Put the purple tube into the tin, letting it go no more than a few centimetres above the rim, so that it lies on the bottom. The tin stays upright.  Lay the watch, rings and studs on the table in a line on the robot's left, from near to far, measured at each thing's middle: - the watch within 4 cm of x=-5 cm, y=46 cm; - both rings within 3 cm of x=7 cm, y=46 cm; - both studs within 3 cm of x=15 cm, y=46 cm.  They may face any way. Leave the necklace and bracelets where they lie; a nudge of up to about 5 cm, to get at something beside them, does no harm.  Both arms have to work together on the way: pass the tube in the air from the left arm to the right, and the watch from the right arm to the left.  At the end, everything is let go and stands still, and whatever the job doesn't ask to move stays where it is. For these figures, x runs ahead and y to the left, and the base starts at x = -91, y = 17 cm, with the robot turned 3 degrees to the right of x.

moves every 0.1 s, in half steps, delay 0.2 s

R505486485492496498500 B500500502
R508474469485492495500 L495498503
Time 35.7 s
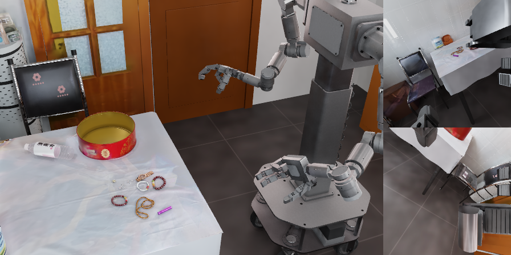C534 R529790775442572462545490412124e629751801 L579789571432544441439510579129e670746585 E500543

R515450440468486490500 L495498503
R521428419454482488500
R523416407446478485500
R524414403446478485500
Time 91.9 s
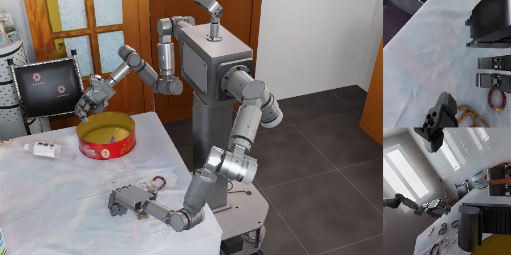C534 R391749662514477404534410527095e461773742 L440802549499600498404500528052e521714518 E500543

B504497501
hold
hold
hold
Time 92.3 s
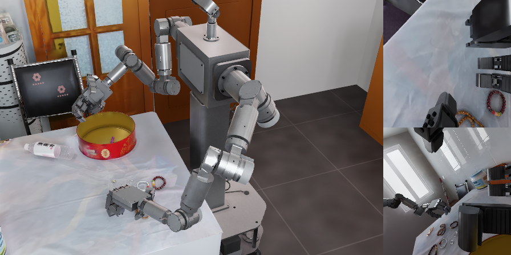C534 R389749662514477404534410527095e459773742 L439802549499600498404500528052e519714518 E500543

L497502516503498499460
L493502532503494497460
L483504564507486494500
L475504592509480495494
L476506605510480493493
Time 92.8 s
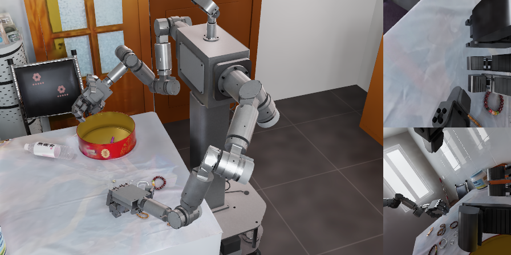C534 R389749662514477404534410527095e459773741 L436803558501600501402501520008e517715519 E500543

L473508611512478492500
L474508613515478491505
L474510613513478490500
L473508611512476492500
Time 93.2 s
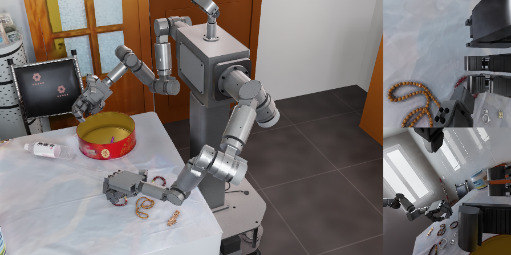C534 R389749662514477404534410527095e459773741 L431804578504600507400503506001e512718524 E500543

L474506613512478492500e455546559
L473508615512478492500
L473508611512478492500
L475508611514478493500
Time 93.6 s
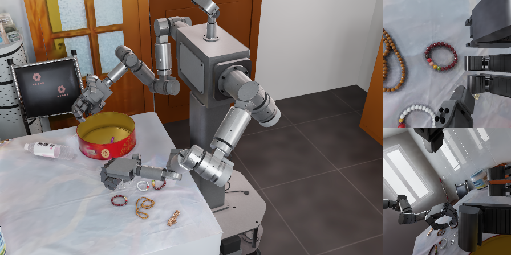C534 R389749662514477404534410527095e459773742 L424806605507598517401509488001e502728539 E500543

L477506608512478492500
L484506580509484495500e463510584
L489502554506492496500e473496562
L492500523
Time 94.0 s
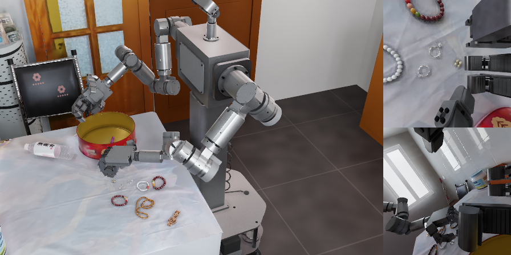C534 R389749662514477404534410527095e459773742 L419807624509596525404515476001e495734553 E500543

L499500508
hold
hold
L511508496
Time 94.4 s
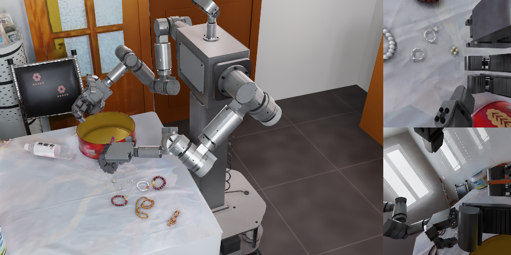C534 R389749662514477404534410527095e459773742 L419807625509596525404515475001e493734558 E500543

L520516494
L518528493
L516534494
L511528496
L503520499e499504513
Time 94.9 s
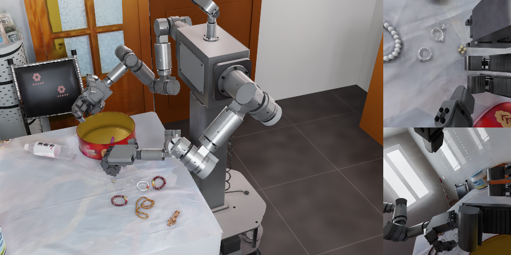C534 R389749662514477404534410527095e459773742 L422812625509596525404515475001e494736558 E500543

L500512500e495500511
L499504502
hold
hold
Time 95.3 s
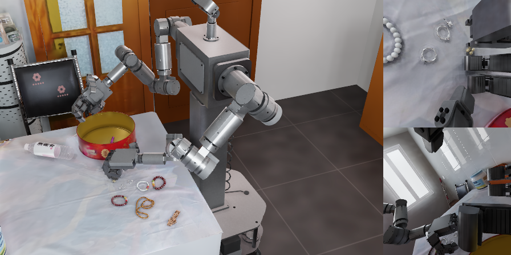C534 R389749662514477404534410527095e459773742 L422814624508596526404515475001e495737559 E500543

hold
hold
L501500498
L500498500
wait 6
L501500498
L503498499
L501498494
L497500488
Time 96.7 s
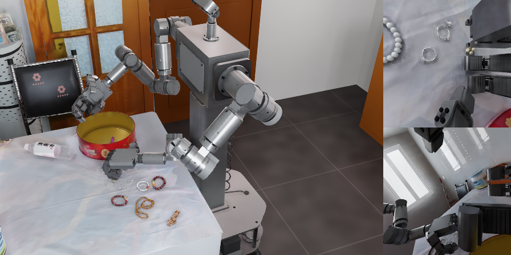C534 R389749662514477404534410527095e459773742 L423814624509596525404515475001e495737558 E500543

L494500469
L492500455
L486500437
L485500430
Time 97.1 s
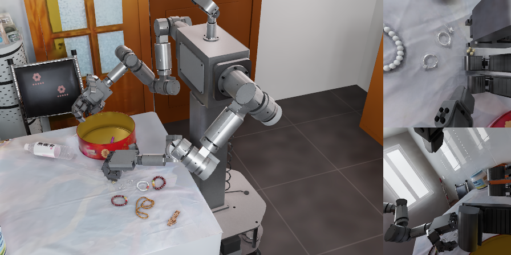C534 R389749662514477404534410527095e459773742 L421814617509596526404516475001e496735554 E500543

L483500425499496502500
L483500425499492502500
L480502437500476500500
L474502445500462500500
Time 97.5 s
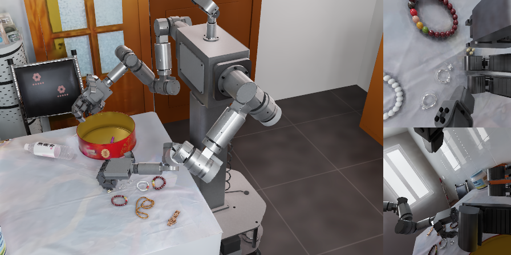C534 R389749662514477404534410527095e459773742 L418814602507596526406515469001e497734550 E500543

L475500456500454500500e484510541
L481500468500452500500e478512556
L482498466500450500500
L489500467503450499500
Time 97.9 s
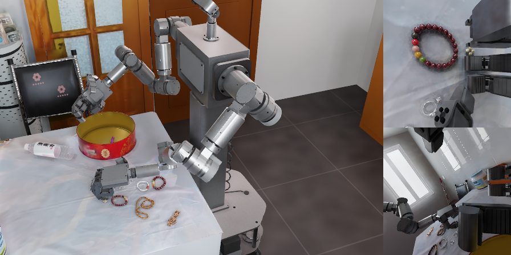C534 R389749662514477404534410527095e459773742 L413814592498596526422515439001e496736555 E500543

L500500456502460501500
L511502446500468500500e495500515
L523502438500482500500e501490483
L532500438
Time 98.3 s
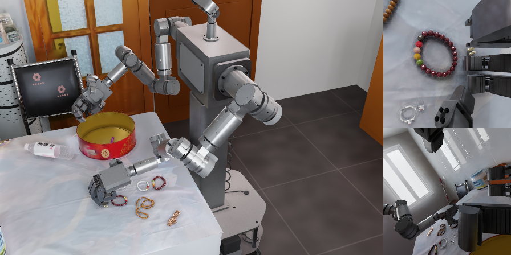C534 R389749662514477404534410527095e459773742 L413814582490596526441516421001e495737558 E500543

L535500430
L535500430
L534500432
L533500434
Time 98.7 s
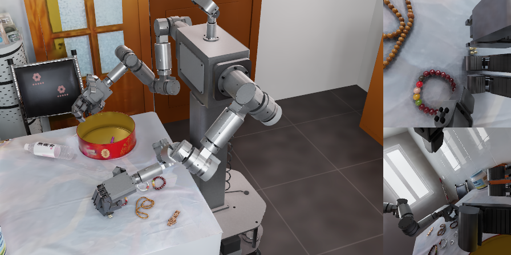C534 R389749662514477404534410527095e459773742 L420814570490596526442516420001e497735551 E500543

L536500437498506499500
L537500440498510499500
L530500452498514499500
L525500463500518500500
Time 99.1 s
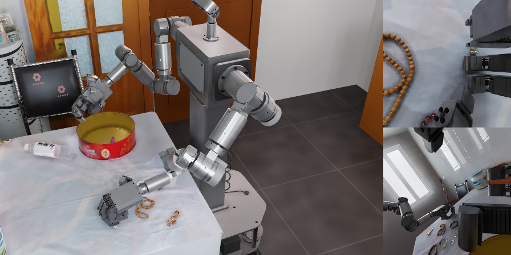C534 R389749662514477404534410527095e459773742 L428814556491596526438515423001e503730539 E500543

L520500469500514500500
L514500473497508501500
L506498487
L502496496
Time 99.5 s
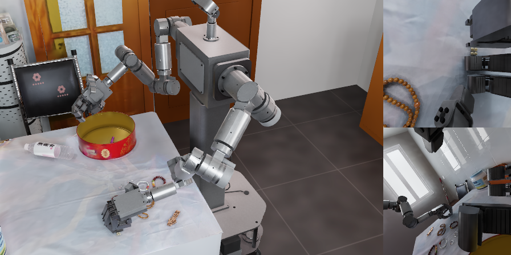C534 R389749662514477404534410527095e459773742 L432814551493596526432515429001e506727532 E500543

L491480500
L482464501
L474464495
L468468488
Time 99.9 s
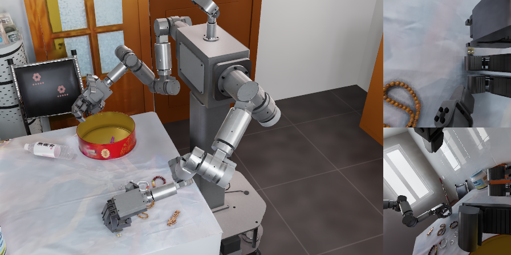C534 R389749662514477404534410527095e459773742 L430809550494596526431515429001e506724531 E500543

L482484492
L495496498
hold
hold
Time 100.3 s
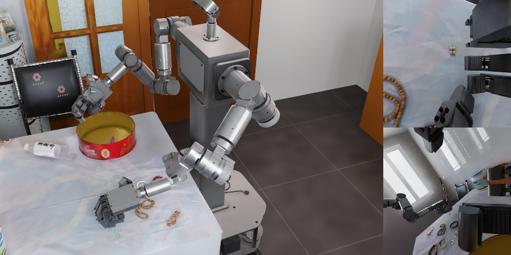C534 R389749662514477404534410527095e459773742 L426805549493596527431515429001e505721531 E500543

hold
L500500515500502500500
L497500531
L491500564498502499500
L489500589
L488502606498502499500
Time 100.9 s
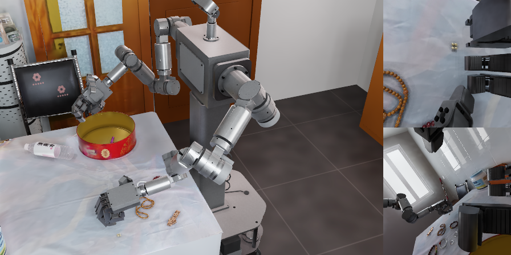C534 R389749662514477404534410527095e458773742 L426806555494597525431514429001e503722534 E500543

L487502608
L488500611498504499500e475536561
L488500611e478536565
L488502606501502498500
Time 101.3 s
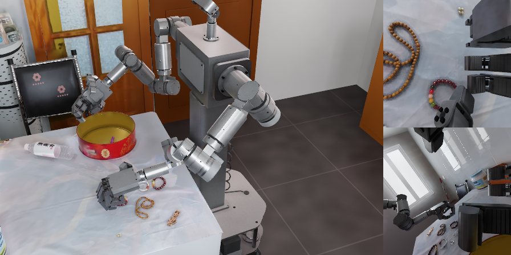C534 R389749662514477404534410527095e458773742 L423806578496597523430513430001e496728547 E500543

L490502603499502497500
L493500571
L496500549
L497500521
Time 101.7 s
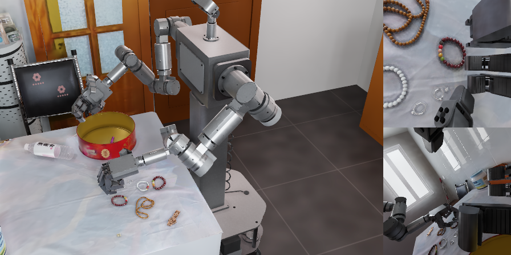C534 R389749662514477404534410527095e458773742 L421806599497597522429513431001e492733560 E500543

L499500508
hold
hold
L512508503
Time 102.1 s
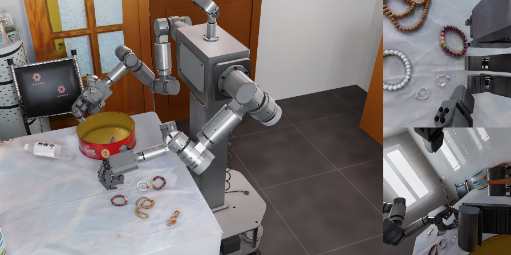C534 R389749662514477404534410527095e458773742 L421806600497597522429513431001e492735563 E500543

L524516506
L528526506
L528534506
L517530505
L504524502
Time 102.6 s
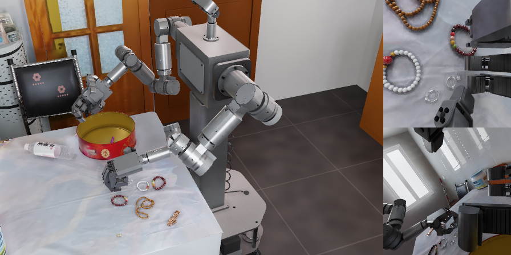C534 R389749662514477404534410527095e458773742 L426812601497598522429513431001e493738564 E500543

L498512505
L498506510
L492504523500494500500
L487502536500486500500
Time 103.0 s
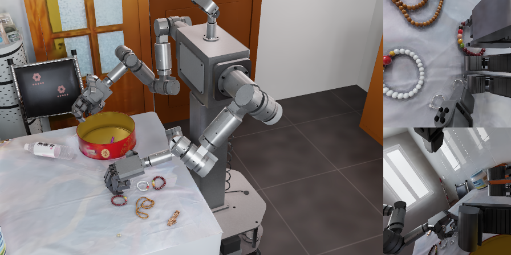C534 R389749662514477404534410527095e458773742 L425814602496598521430512430001e494741569 E500543

L486502542500484500500
L486500537502482501500
L489502530502488501500
L491502525500494500500
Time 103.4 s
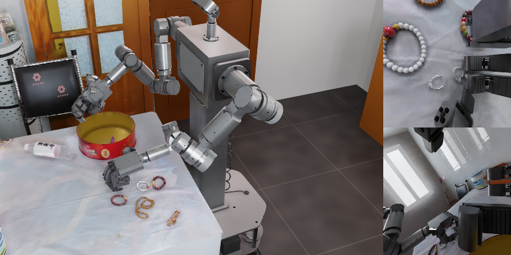C534 R389749662514477404534410527095e458773742 L422814610493598521438512422001e494744578 E500543

L496498514
L500496504
L494480493
L488462488
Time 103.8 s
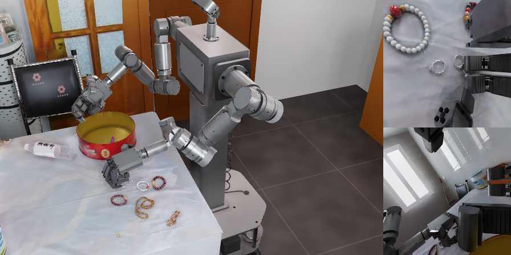C534 R389749662514477404534410527095e458773742 L422814612493598521439512421001e494743583 E500543

L477462483
L471470483
L483486490
L495496498
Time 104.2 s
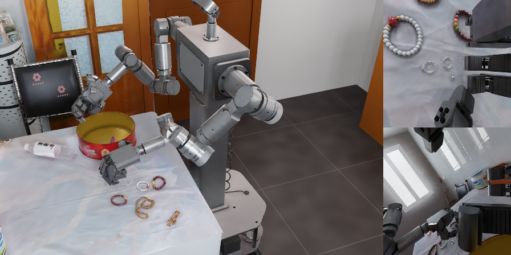C534 R389749662514477404534410527095e458773742 L418807609493598521440513421001e492740580 E500543

hold
hold
L503500503500508500500
L508502508503516499500
L513500515503534499500
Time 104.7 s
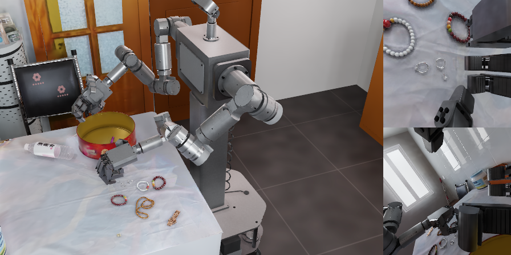C534 R389749662514477404534410527095e458773742 L418806610494597522437513424001e491737575 E500543

L516498523502550501500
L518500523502554501500
L521500522500558500500
L520498524502558501500
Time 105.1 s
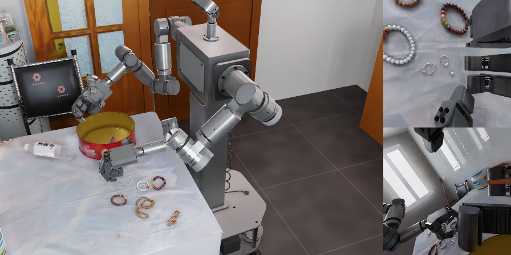C534 R389749662514477404534410527095e458773742 L421806615503597525414515452001e491732563 E500543

L520498524502558501500
L519500521500556500500
L517500521500554500500
L513500515499540502500
